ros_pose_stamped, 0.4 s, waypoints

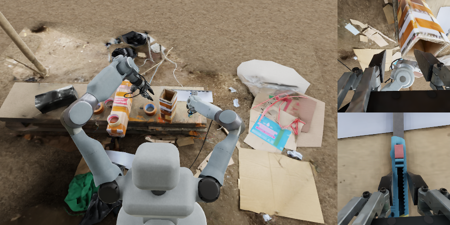R 692 -207 18, 41 -4 -91, -9 -100 0, 22. L 552 75 360, -3 -47 -88, 100 -7 0, 44. Camera -156 -46 1346, 52 1 -86, 3 -100 0
right_pose: {position: {x: 0.6921, y: -0.2075, z: 0.0185}, orientation: {x: 0.976, y: -0.045, z: 0.213, w: 0.011}}
right_gripper: {position: 0.0223}
left_pose: {position: {x: 0.5519, y: 0.0754, z: 0.3604}, orientation: {x: 0.709, y: 0.662, z: -0.176, w: 0.167}}
left_gripper: {position: 0.0442}

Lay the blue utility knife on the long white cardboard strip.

right_pose: {position: {x: 0.6887, y: -0.2068, z: 0.0139}, orientation: {x: 0.977, y: -0.044, z: 0.209, w: 0.010}}
right_gripper: {position: 0.0000}
left_pose: {position: {x: 0.5517, y: 0.0753, z: 0.3604}, orientation: {x: 0.710, y: 0.662, z: -0.176, w: 0.166}}
left_gripper: {position: 0.0453}
